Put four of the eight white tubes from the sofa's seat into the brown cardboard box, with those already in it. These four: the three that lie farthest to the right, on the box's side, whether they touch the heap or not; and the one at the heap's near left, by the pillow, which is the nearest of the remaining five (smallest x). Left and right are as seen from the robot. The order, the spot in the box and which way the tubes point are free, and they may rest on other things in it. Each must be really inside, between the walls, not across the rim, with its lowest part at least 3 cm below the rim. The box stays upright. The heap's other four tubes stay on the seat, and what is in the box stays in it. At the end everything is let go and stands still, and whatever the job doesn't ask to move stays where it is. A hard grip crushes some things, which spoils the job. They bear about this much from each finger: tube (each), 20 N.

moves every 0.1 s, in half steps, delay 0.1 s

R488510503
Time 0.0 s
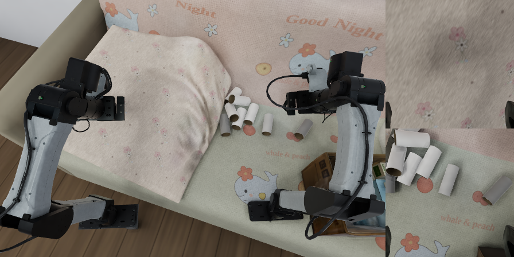C562 R590650350498589546600499507098 L438647342497587549600502502098

R476522504
R445548511500502502488
R419562516504504504488
R404570521510508503484
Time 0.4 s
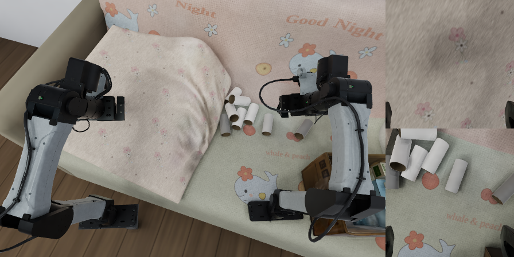C562 R583657350495591540599501510090 L438647342497587549600502502098

R402568529515512505490
R403568539516516504485
R402568545519520506490
R402572547519520506486
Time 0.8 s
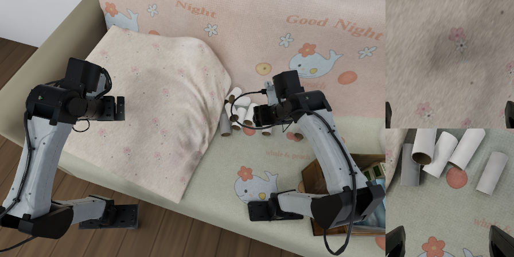C562 R562675350492592538599503513068 L438647342497587549600502502098

R400580552517520506490
R411596553515520507489
R421604552515518507494
R444596545515518507495
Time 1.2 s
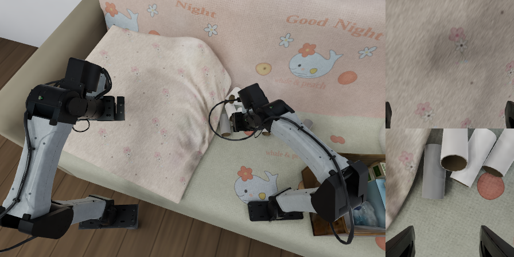C562 R547693354492592539599505510054 L438647342497587549600502502098

R460584544517516508500
R476554538517512508500
R483532534517510506500
R489510529515506505500
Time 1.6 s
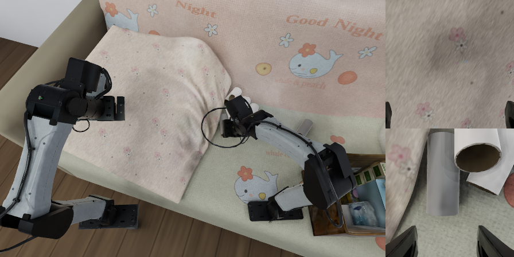C562 R543706356491591541600507506052 L438647342497587549600502502098

R492500523512506501500
R497500514508504499500
R501502510506504497500
R503502508504504498500
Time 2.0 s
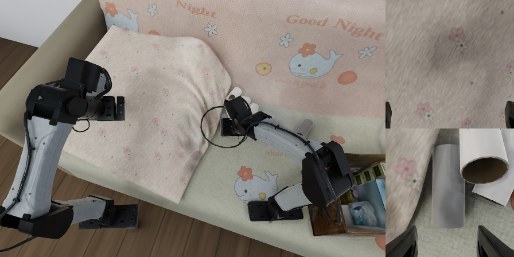C562 R541705358489589544599509506052 L438647342497587549600502502098

R503504506504504496500
R502504504
R502504502
hold
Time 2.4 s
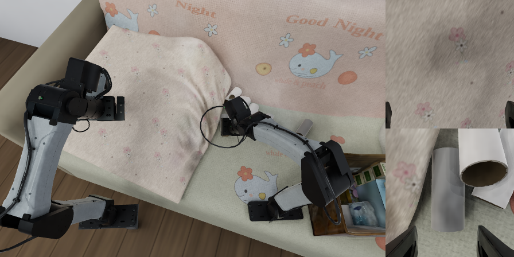C562 R541706359491589545600508505052 L438647342497587549600502502098

hold
hold
hold
hold
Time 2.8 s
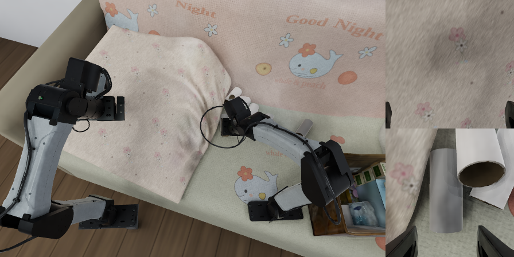C562 R542706359492588546600507504052 L438647342497587549600502502098

R498508500
R496518502
R494532505
R493542507
R491540509
R491534509
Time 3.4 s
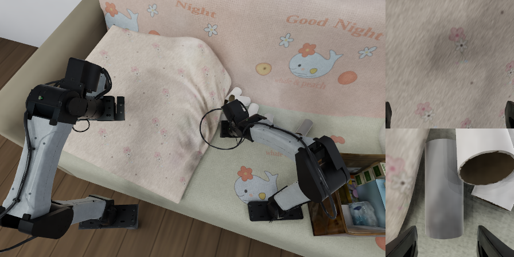C562 R542712359493589544600506504052 L438647342497587549600502502098

R491524511
R491520511
R491520511
R493520509
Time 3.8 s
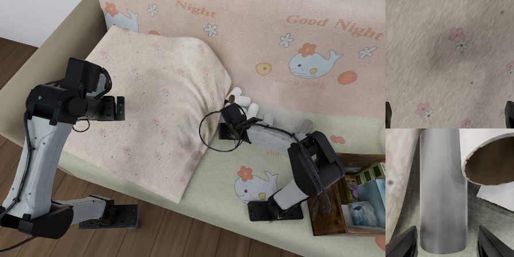C562 R541717360492589544600506504052 L438647342497587549600502502098

R493516507502500502495
R495512507502500502495
R494506505502500502495
R496504502502500502495
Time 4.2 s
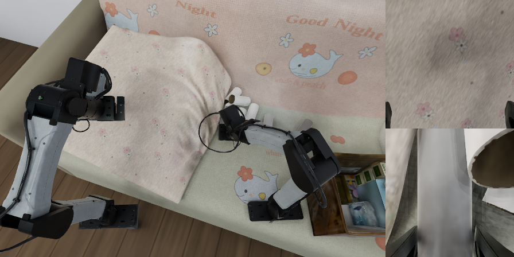C562 R540720360492589545600507504047 L438647342497587549600502502098

R498500502500500502495
R498500502500500500495
R498500502500500500495
hold
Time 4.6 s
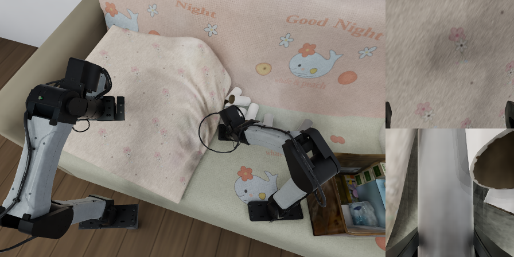C562 R540720360492589545600507504041 L438647342497587549600502502098

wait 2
R499496486
R497494470
R499490450500500500495
R499488430498498502495
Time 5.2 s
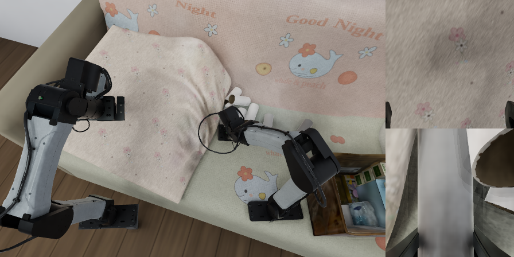C562 R540720360493588547600506503040 L438647342497587549600502502098

R506476419496500502495
R512464418498502500508
R530434431
R545410442
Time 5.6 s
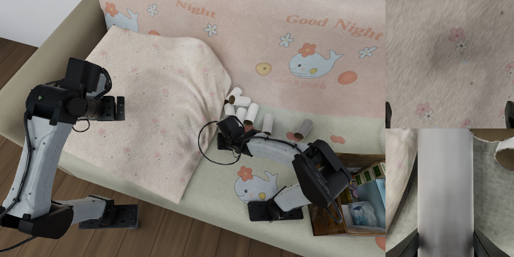C562 R538717349490588546599508506040 L438647342497587549600502502098

R576392457497504494500
R595382465495504488500
R621378479495504484500
R633380481494498478500
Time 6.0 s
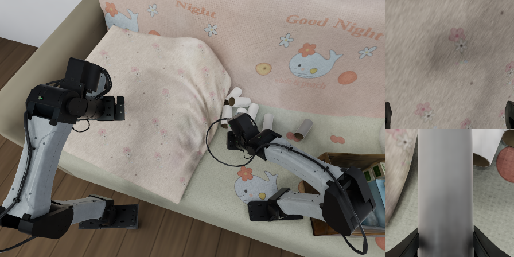C562 R550698346493586550600508500040 L438647342497587549600502502098

R644392468492494477500
R641398457488488475500
R637404441488484475500
R632406431490482477500
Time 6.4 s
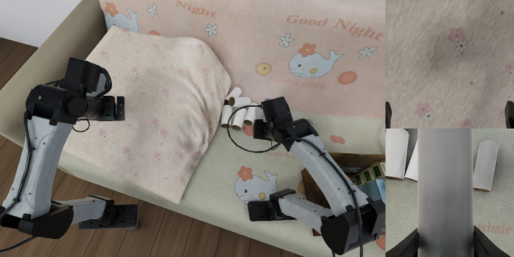C562 R575681346507586550600497492040 L438647342497587549600502502098

R626416414490482477500
R621420404492480479500
R610432389492478479500
R601440382494476478500
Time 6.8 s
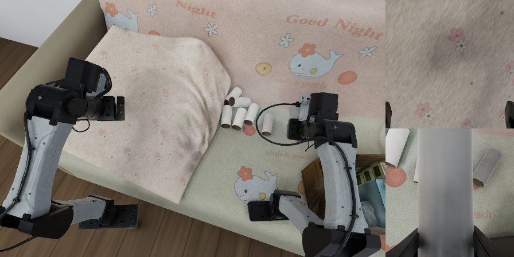C562 R598670337519586548598486487040 L438647342497587549600502502098

R584454373494472480500
R572460373498468480500
R558470374500464482500
R547478379504458480500
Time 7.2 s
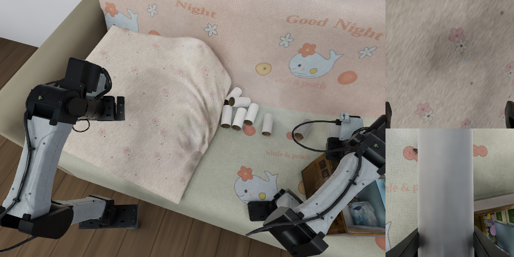C562 R623664311533586540594474479040 L438647342497587549600502502098

R529484403506454481500
R519488428508452481500
R505488465511452485500
R495482488513460485500
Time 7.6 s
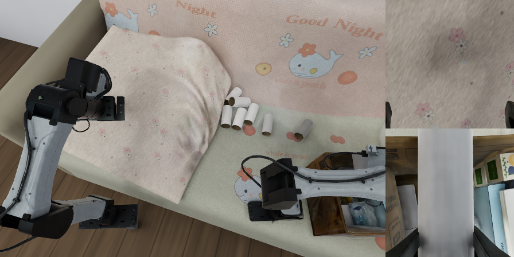C562 R633665292535585539593469483040 L438647342497587549600502502098

R483476512513468487500
R476472524513476489500
R474474527513482493500
R474476525514488497500
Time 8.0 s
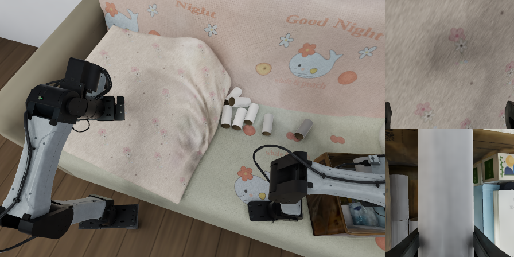C562 R635665289534584543593465494040 L438647342497587549600502502098

R476476524514492499500
R476476522514492499500
R478480520512494499500
R481486516510496499500
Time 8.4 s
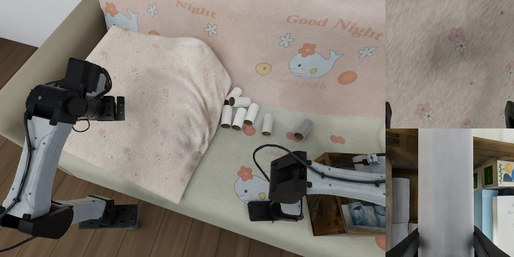C562 R633664290534582546593464496040 L438647342497587549600502502098

R487490511506498499500
R493494507
hold
hold
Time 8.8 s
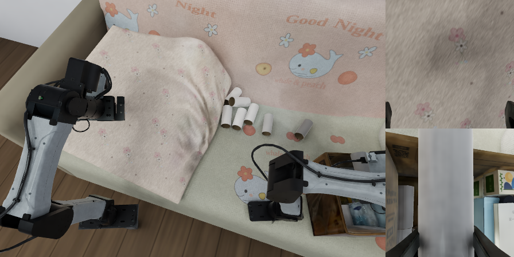C562 R631662292533580549593464496040 L438647342497587549600502502098

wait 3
R506514495493502509500
R509528493486502517500
R517568486471506535500
R526604477459508552500
R527630471457512552500
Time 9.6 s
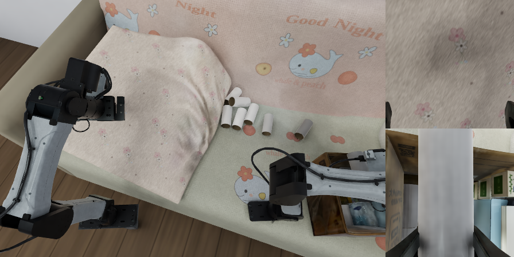C562 R631667294522587544597475502040 L438647342497587549600502502098

R527644465460514548500
R517642468469514533500
R514626475476510520500
R514622481481506514500
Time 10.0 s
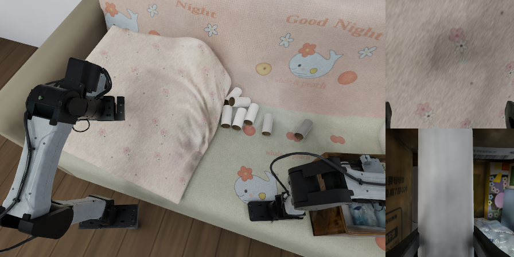C562 R633685292503594533600497500040 L438647342497587549600502502098

R517622484485504513500
R517610486487502511500
R515600489487502509500
R513576489488502505500
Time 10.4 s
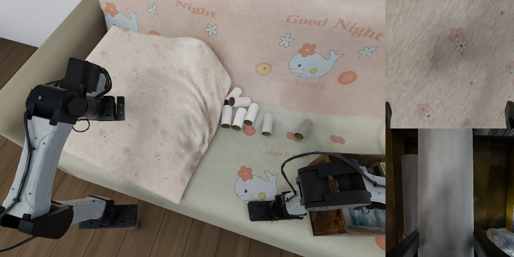C562 R633703291494595530600506499040 L438647342497587549600502502098

R509560489488502503500
R505542489490502503500
R499532490490502505500
R495528490490500505500
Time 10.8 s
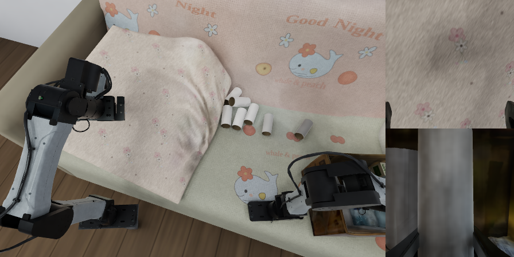C562 R635707291496596529600505498040 L438647342497587549600502502098

R491526491491500507500
R489526491491500507514
R489526491491500509510
R491522491493500507505
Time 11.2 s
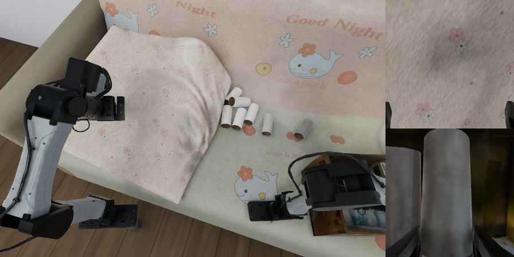C562 R635708290495596527600506499051 L438647342497587549600502502098

R495514492494502505500
R498506496
hold
hold
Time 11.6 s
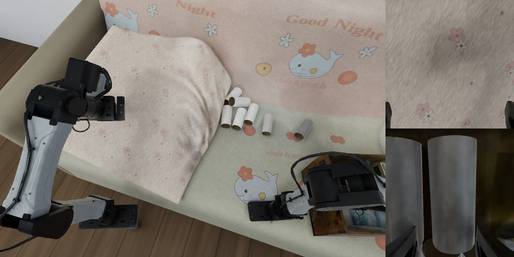C562 R634710289493597525600508498051 L438647342497587549600502502098

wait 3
R500480500502500496500
R500462500503500492500
R502412502506500481500
R502362502507500471500
R504322504510498461500
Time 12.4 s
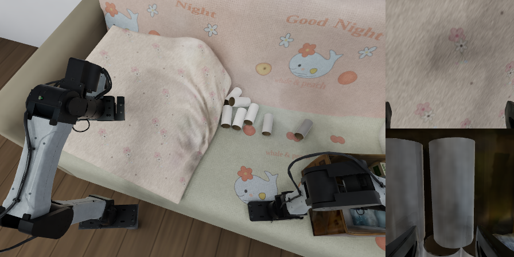C562 R636703289500597525600501497051 L438647342497587549600502502098

R494310505513498463500
R474320519513498471500
R459330536514498477500
R431374577511502491500
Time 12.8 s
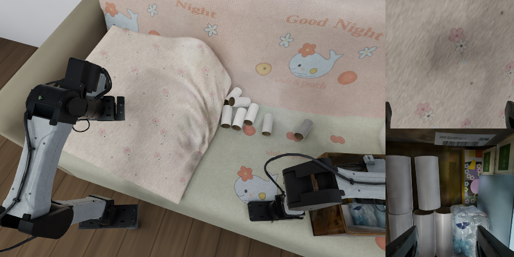C562 R638675290522594527597478497051 L438647342497587549600502502098

R408412613508508503500
R392458631504516518500
R397480620500532522500
R412496611496544522500
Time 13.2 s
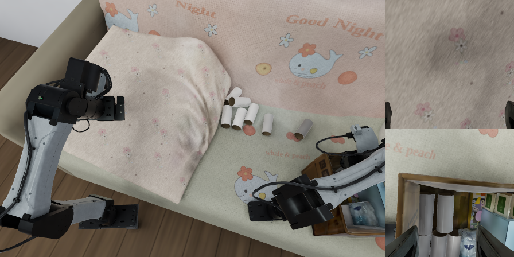C562 R622666313515594530598483506051 L438647342497587549600502502098

R424502612496550520500
R435510617496550520500
R439516622498550518500
R442520630504548516500
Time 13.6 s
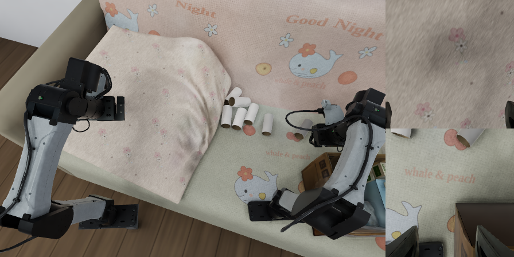C562 R605672331503598519600498496051 L438647342497587549600502502098

R445522640507546513500
R446530648511542513500
R444534652513538515500
R440544652514536517500
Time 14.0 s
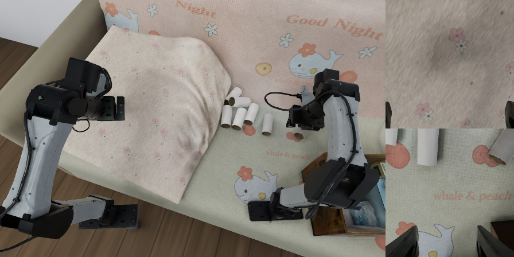C562 R594681350497599513598506481051 L438647342497587549600502502098

R436548655514532521500
R434556653516530523500
R432560651516528525500
R439556636516524523500
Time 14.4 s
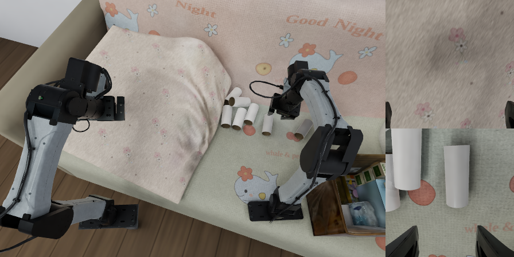C562 R585693367492599511594511469051 L438647342497587549600502502098

R444548626516522523500
R459526600518516518500
R469510579517512514500
R481492558517508510500
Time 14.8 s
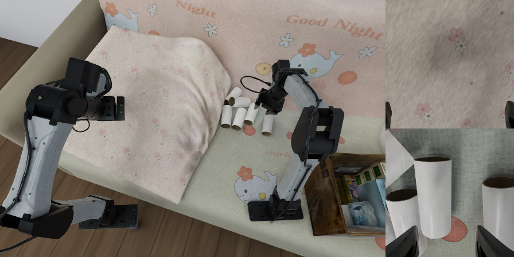C562 R577705380485598511590519461051 L438647342497587549600502502098

R488482545515504507500
R491480537513502505500
R493482533513500505500
R495486529511500505500
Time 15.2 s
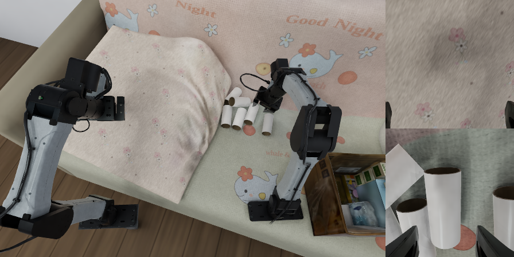C562 R576705383483598514588521458051 L438647342497587549600502502098

R494488527510500503500
R496488524508500503500
R498492518506500501500
R499496510
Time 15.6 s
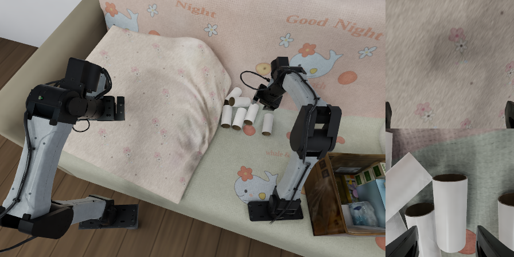C562 R575703386482597518588524459051 L438647342497587549600502502098

hold
hold
hold
R498516500
R494530501500498500500
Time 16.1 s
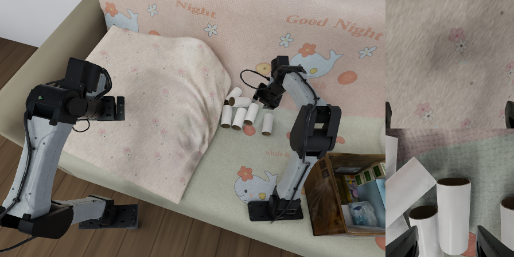C562 R575703387482597519588524459051 L438647342497587549600502502098

R490558501
R488582497496496500500
R489588493494496501500
R492578497
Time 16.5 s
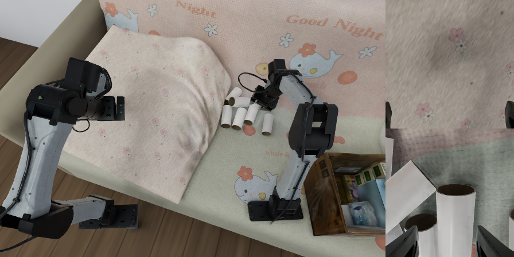C562 R574712388481597518589524461051 L438647342497587549600502502098

R496550498
R496532498
R498520496500500500495
R499520490498500500495
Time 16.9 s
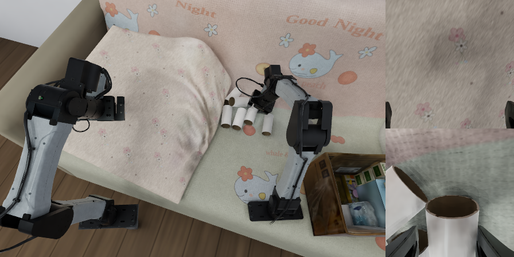C562 R573717389481596519589525461050 L438647342497587549600502502098

R499520486496500500495
R498520484494500501495
R498518482494500501495
R498518482494500501495
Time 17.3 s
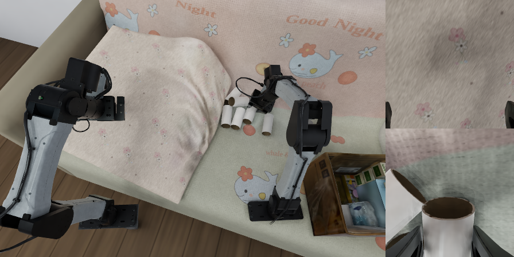C562 R573717390481596520589526461042 L438647342497587549600502502098

R498516484
R499512486
R499510486
R499508486494498499500
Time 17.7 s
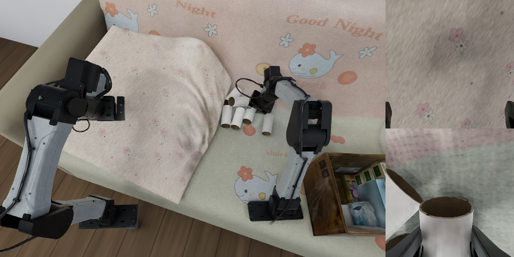C562 R573718389481596520589526461040 L438647342497587549600502502098

R501510486494498499500
R497510488494498499508
R495510490496498498508
R493510493496498498505
R496504498
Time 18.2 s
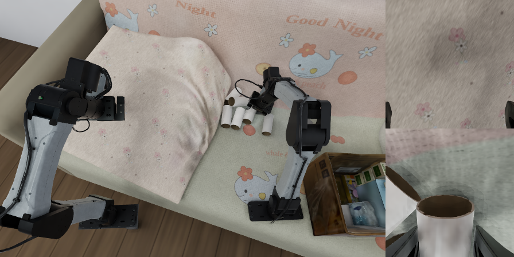C562 R572720388481596519589525461047 L438647342497587549600502502098

hold
R502496504
R502496504500502498495
R502494504502502498495
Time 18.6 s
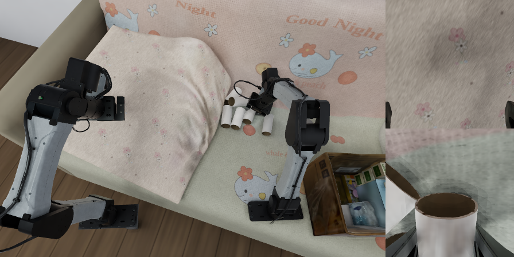C562 R572720388481596518589525462046 L438647342497587549600502502098

R502494504502500498495
R502494504502500498495
R502494504
R502494504
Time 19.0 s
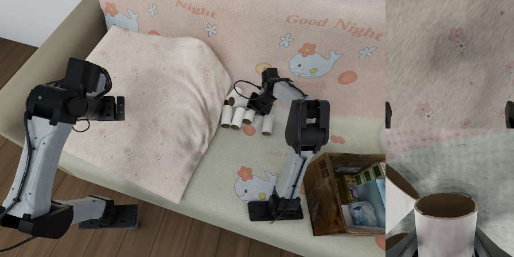C562 R572720388481596518589525461041 L438647342497587549600502502098

R500494504
R500494504
R500494504
R502494504
R502494504
R502496504
R502496502
hold
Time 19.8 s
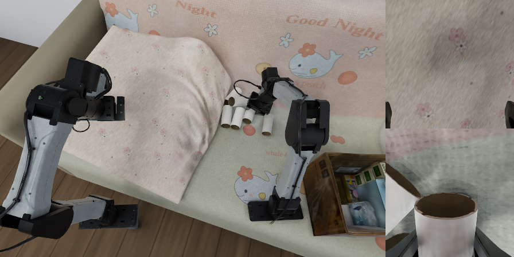C562 R572720388481596518589525462041 L438647342497587549600502502098

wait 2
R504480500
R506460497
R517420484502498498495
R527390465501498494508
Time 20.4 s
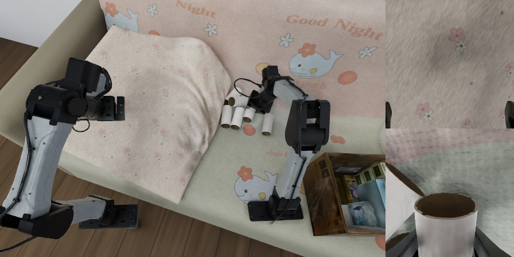C562 R572717389481596519589525462039 L438647342497587549600502502098

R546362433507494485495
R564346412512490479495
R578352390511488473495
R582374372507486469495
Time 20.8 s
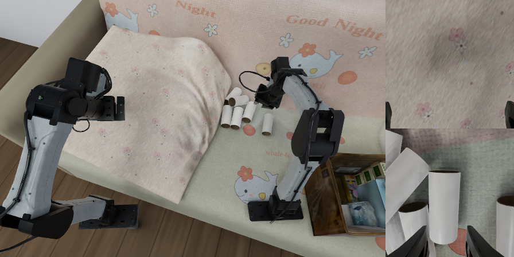C562 R578694382488595527592521466033 L438647342497587549600502502098

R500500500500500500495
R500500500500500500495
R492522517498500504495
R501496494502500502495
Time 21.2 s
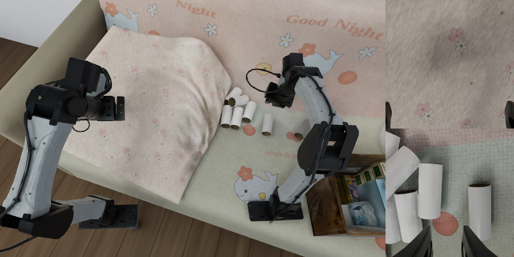C562 R582689378492596527593517467027 L438647342497587549600502502098

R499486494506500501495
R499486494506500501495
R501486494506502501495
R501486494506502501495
